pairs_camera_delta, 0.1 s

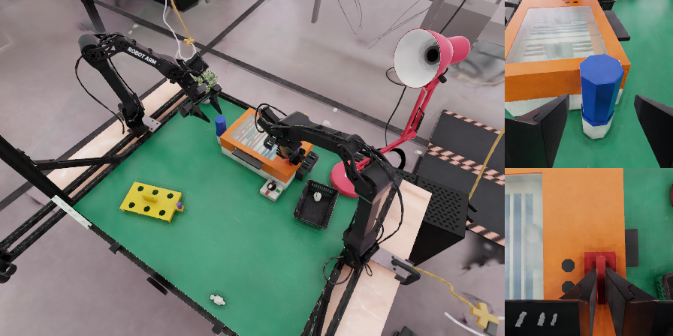R 135 -35 986, 21 25 94, 81 50 -31, 6. L -145 -195 1084, 63 77 5, -70 60 -40, 55. Camera 914, 0 -55 -83

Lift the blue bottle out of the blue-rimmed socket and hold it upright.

R: position x=+1 y=+1 z=+0 rotation rx=-0.6 ry=+0.1 rz=+0.0 grip=+15 | L: position x=+0 y=+0 z=+0 grip=+1
